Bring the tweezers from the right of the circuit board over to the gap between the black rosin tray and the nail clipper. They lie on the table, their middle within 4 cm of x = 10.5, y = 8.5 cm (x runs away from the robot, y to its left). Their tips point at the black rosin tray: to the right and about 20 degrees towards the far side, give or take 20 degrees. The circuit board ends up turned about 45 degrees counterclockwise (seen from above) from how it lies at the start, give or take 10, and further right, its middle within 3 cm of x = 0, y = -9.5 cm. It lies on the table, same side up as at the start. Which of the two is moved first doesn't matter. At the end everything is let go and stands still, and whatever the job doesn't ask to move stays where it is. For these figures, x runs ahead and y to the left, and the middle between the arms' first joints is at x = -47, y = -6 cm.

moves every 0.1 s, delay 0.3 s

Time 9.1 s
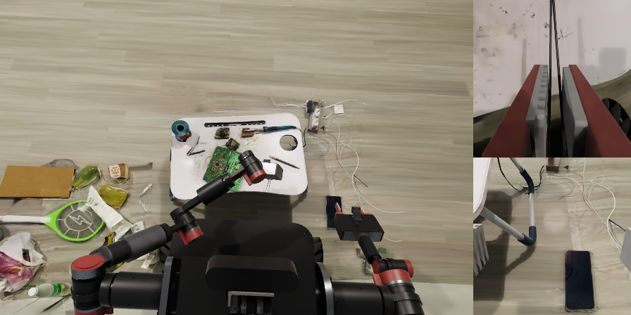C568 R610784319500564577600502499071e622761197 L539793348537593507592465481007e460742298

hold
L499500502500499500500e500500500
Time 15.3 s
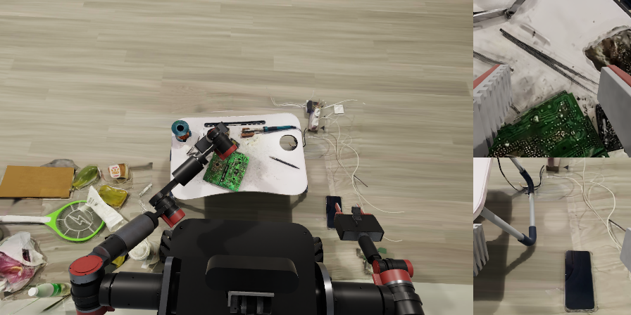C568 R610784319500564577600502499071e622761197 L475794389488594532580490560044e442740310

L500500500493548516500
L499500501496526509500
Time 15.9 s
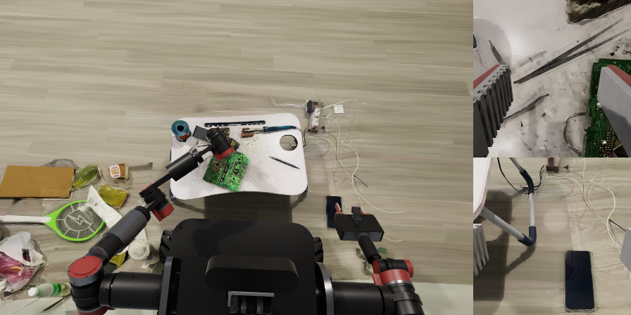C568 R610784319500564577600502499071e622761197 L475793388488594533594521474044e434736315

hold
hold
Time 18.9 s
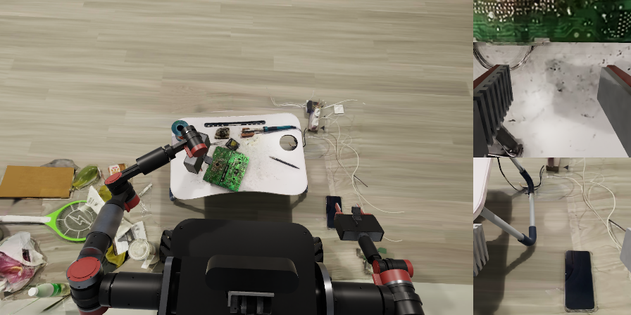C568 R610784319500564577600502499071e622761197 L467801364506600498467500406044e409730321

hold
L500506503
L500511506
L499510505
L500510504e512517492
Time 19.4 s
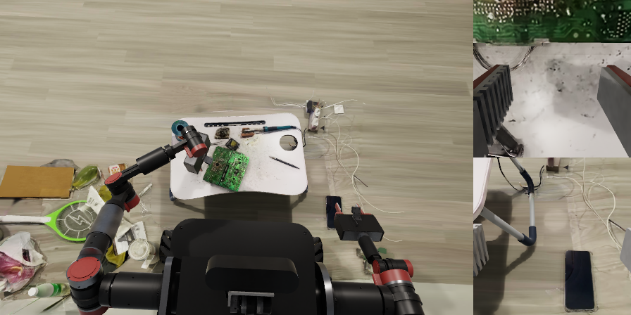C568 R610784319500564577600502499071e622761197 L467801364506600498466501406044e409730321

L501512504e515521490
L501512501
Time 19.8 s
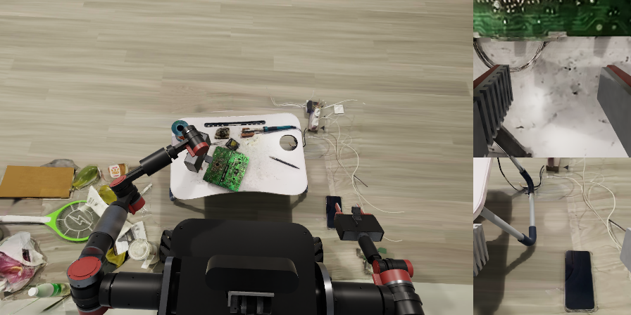C568 R610784319500564577600502499071e622761197 L467806367506600499466501406044e412734319

L507505498e512511494
L507501496e512512493
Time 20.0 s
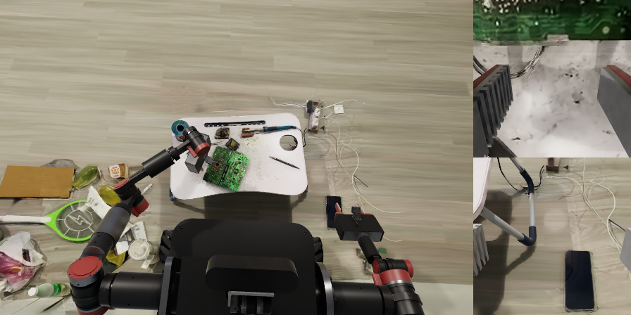C568 R610784319500564577600502499071e622761197 L468808367506600498466501406044e414736318

L510501492
L507500495
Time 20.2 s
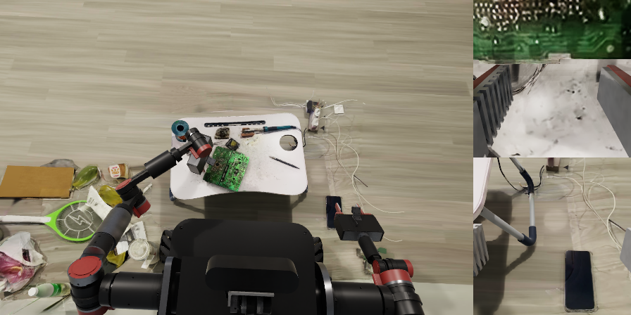C568 R610784319500564577600502499071e622761197 L469809366506600499466501406044e416737317

L507500495499499500500
L510500492
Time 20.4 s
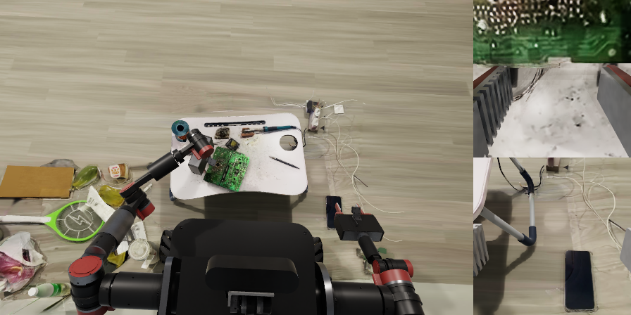C568 R610784319500564577600502499071e622761197 L471810365506600499466501406044e418739316

L507500494e508509494
L506500494500498500500e508512492
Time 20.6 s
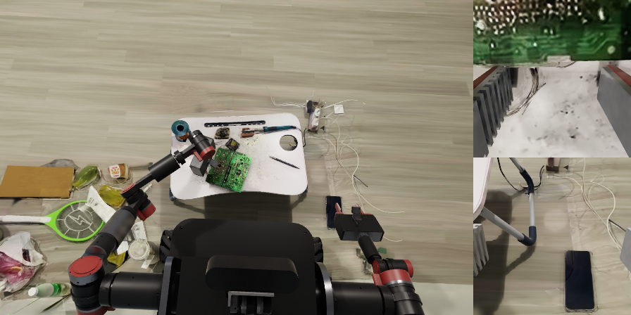C568 R610784319500564577600502499071e622761197 L472810364506600498466500406044e419740315

L509501491500496500500
L508501491500497500500
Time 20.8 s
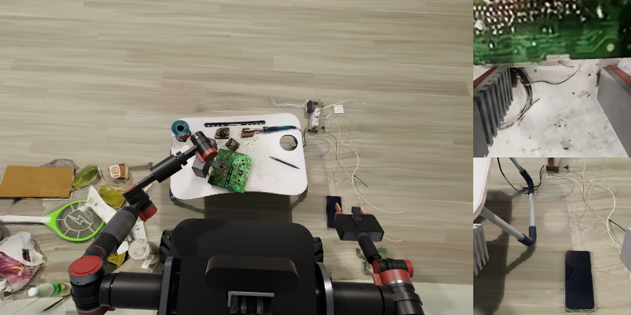C568 R610784319500564577600502499071e622761197 L474810362506600498467500406044e420741315

L507500491500496500500
L508500490500493500500
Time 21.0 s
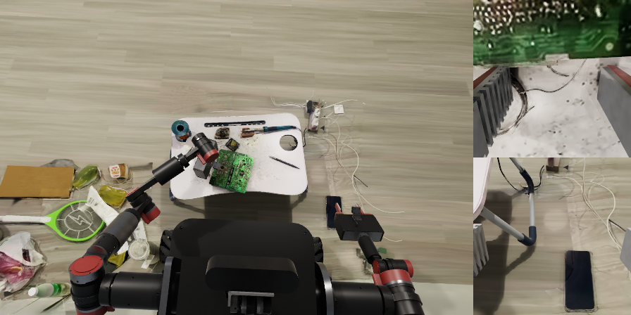C568 R610784319500564577600502499071e622761197 L475810361506600498469500405044e422743313

L509500489500493500500
L506501492500496500500
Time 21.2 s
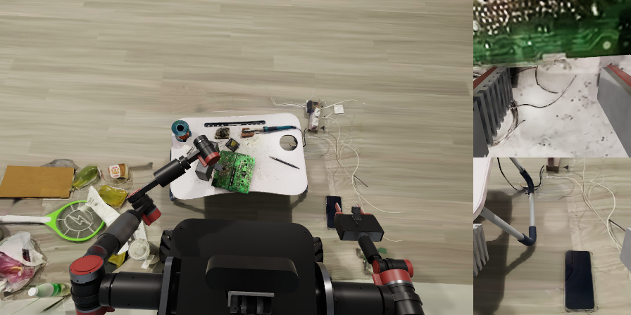C568 R610784319500564577600502499071e622761197 L477810359506600498472500404044e423744312

L506501492500495500500e507510492
L508500491500493500500e509511490
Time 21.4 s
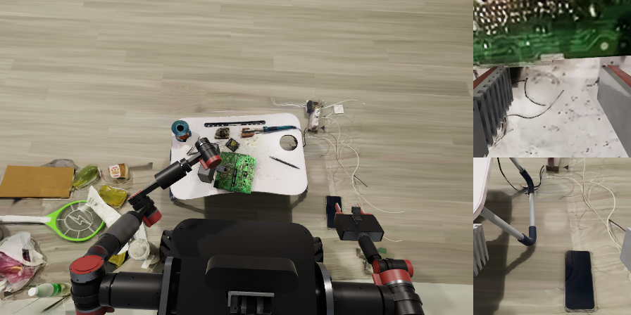C568 R610784319500564577600502499071e622761197 L479810357506600498477500403044e423746311

L510500490500492500500
L508500491500493500500
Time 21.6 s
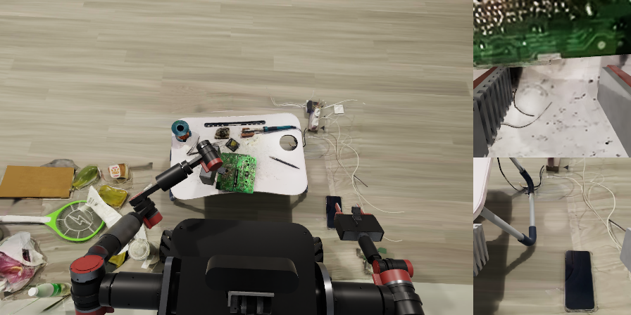C568 R610784319500564577600502499071e622761197 L480810355506600499481500402044e424747310

L508500491500494500500
L509500491500493500500
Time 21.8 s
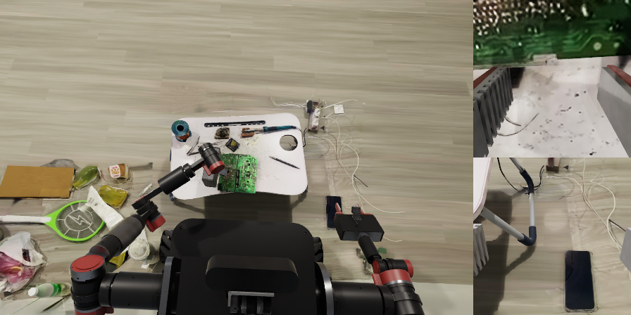C568 R610784319500564577600502499071e622761197 L482810353506600499486500401044e426749308

L510500491500493500500
L509500492500494500500
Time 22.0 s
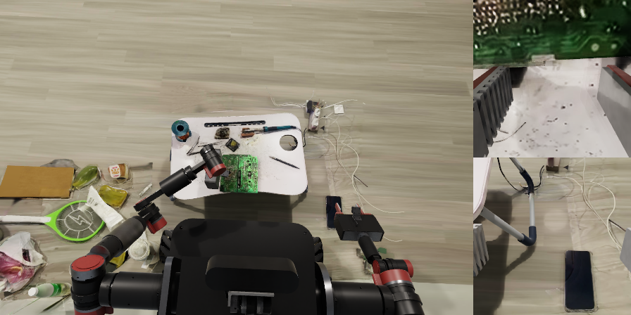C568 R610784319500564577600502499071e622761197 L484810351506600499492500400044e427751307

L510500493500493500500
L511500492500492500500e513507490
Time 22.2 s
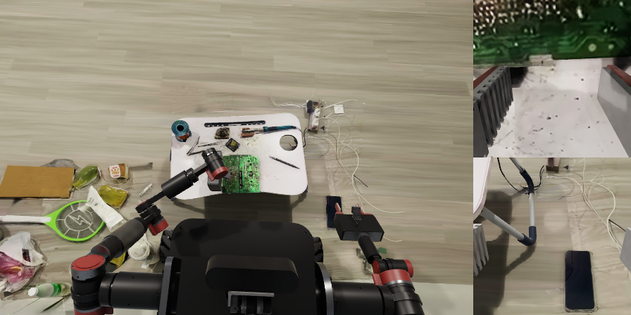C568 R610784319500564577600502499071e622761197 L485810349506600500496500400044e428751306

L512500492500493500500e514507489
L510501493500494500500
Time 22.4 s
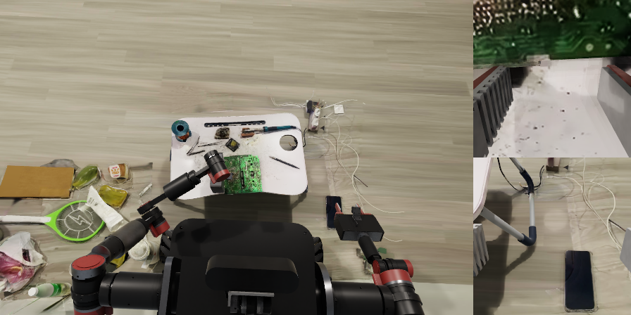C568 R610784319500564577600502499071e622761197 L488810347506600500503500400044e430753304

L511501494500493500500
L512500495500492500500
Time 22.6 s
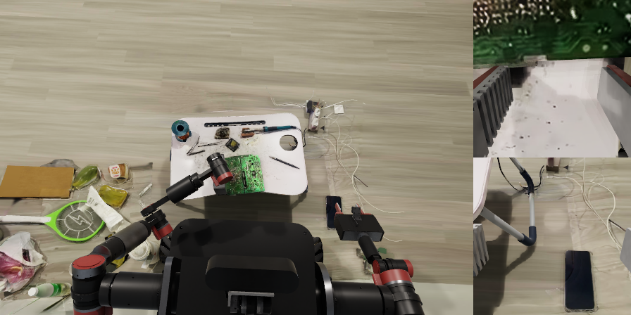C568 R610784319500564577600502499071e622761197 L490810345506600501508500400044e433754302

L513500495500492500500
L510500496500494500500
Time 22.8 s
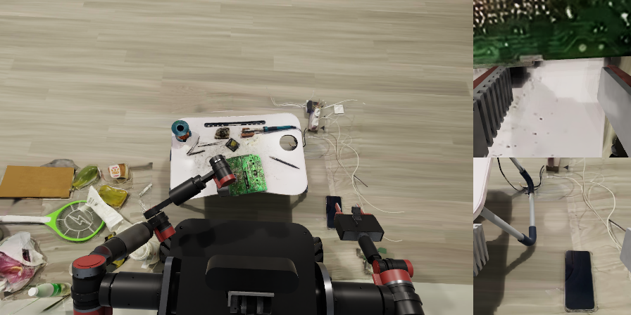C568 R610784319500564577600502499071e622761197 L492810344506600501514500401044e435755301

L510500497500494500500
L512500497500492500500
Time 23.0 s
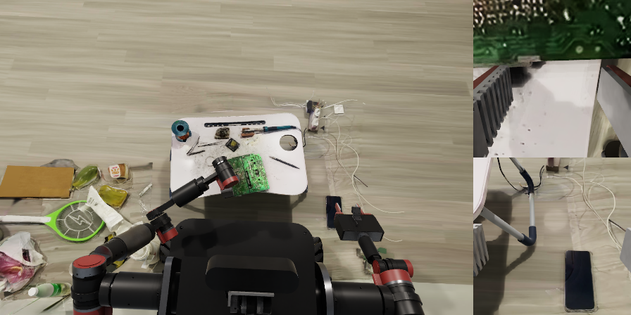C568 R610784319500564577600502499071e622761197 L495810343507600502520500402044e438755300

L513499496500492499500
L510500497500494499500
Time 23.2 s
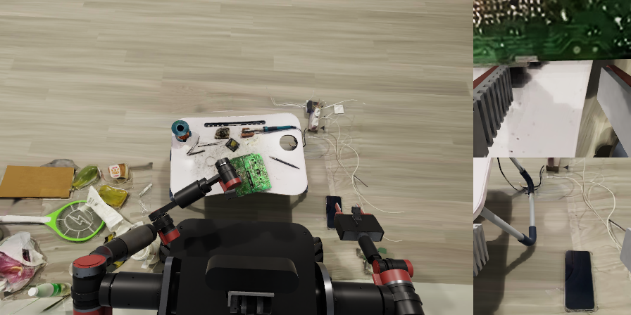C568 R610784319500564577600502499071e622761197 L497810342506600502525500403044e440755299

L510500498500494500500e514500493
L513500498500492500500e517498493
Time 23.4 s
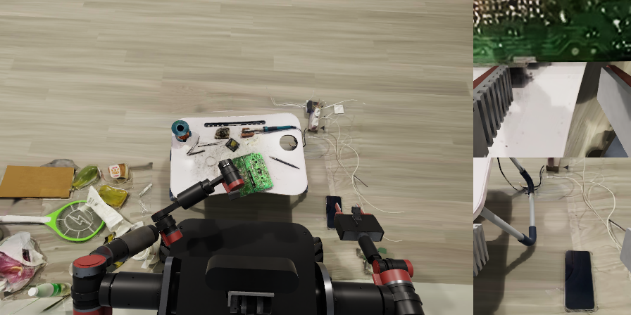C568 R610784319500564577600502499071e622761197 L500809341506600502531500405044e442754298

L515500497500491500500
L511500498500494500500
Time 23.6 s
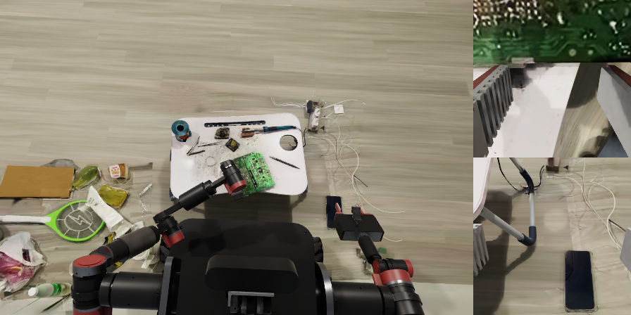C568 R610784319500564577600502499071e622761197 L502809341507600503535500406044e444754297

L501496498
L494492496
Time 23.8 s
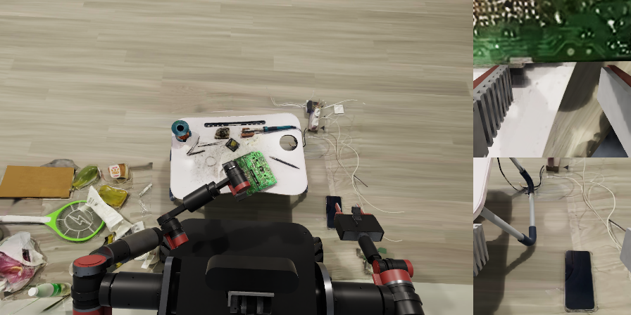C568 R610784319500564577600502499071e622761197 L505809340506600503541500409044e447754295

L488478496
L484467496
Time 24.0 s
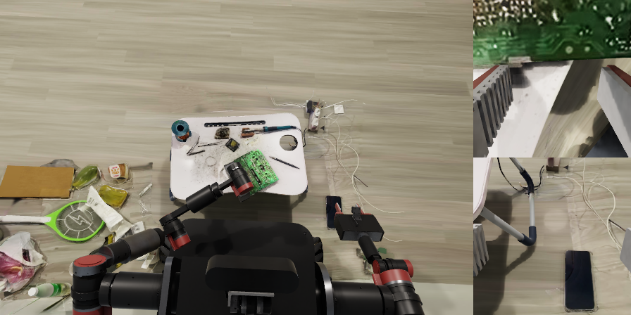C568 R610784319500564577600502499071e622761197 L507809339506600503544500410044e449754295

L473464494500500500525
L463463491500500500525
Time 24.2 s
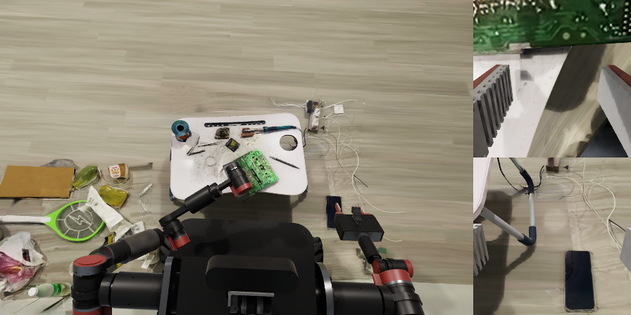C568 R610784319500564577600502499071e622761197 L506808339506600503544500410044e449754294

L459463491500500500516
L460463491
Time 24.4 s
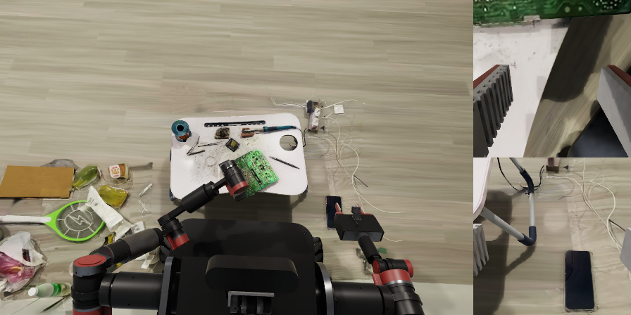C568 R610784319500564577600502499071e622761197 L500799337506600503544500410049e447755295

L461462492
L460462491
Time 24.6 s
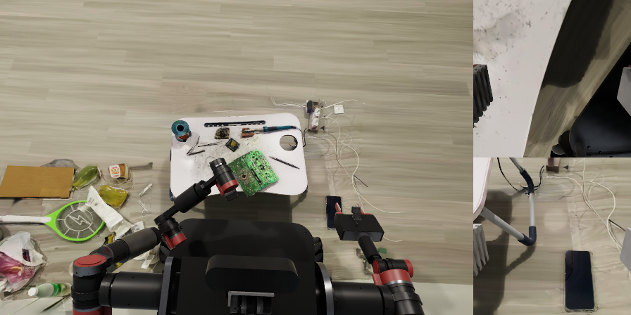C568 R610784319500564577600502499071e622761197 L494793336506600503545500411066e444755296

L477479495
L495496500e494498504
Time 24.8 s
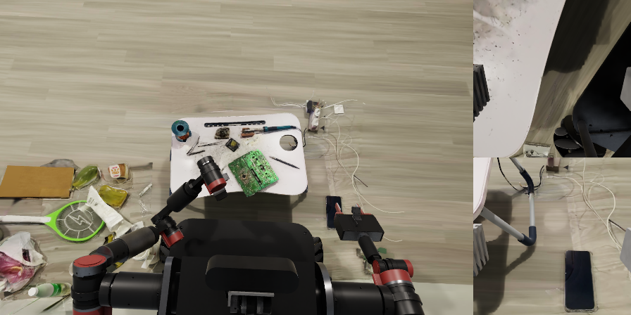C568 R610784319500564577600502499071e622761197 L483782334506600503545500411069e441755297

Le495499503
hold
